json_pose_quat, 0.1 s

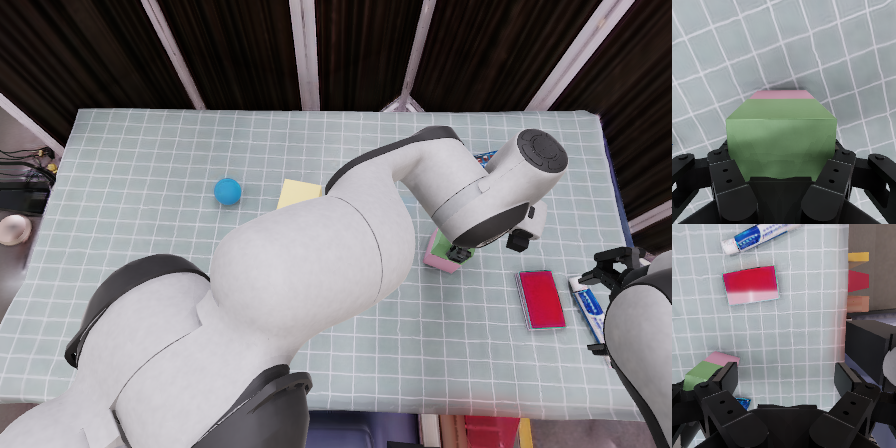R 342 -371 304, -1 1 -100, -100 1 1, 85. L 509 -246 112, -2 2 -100, -95 30 2, 62. Camera 236 -17 842, 36 3 -93, 9 -100 1
{"right": {"position": [0.342, -0.371, 0.304], "rotation": [0.000, -0.705, 0.709, 0.005], "gripper": 0.085}, "left": {"position": [0.509, -0.246, 0.112], "rotation": [0.000, 0.592, -0.806, -0.014], "gripper": 0.062}}

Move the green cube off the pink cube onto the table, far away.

{"left": {"position": [0.506, -0.240, 0.127], "rotation": [0.001, 0.593, -0.806, -0.004], "gripper": 0.022}}
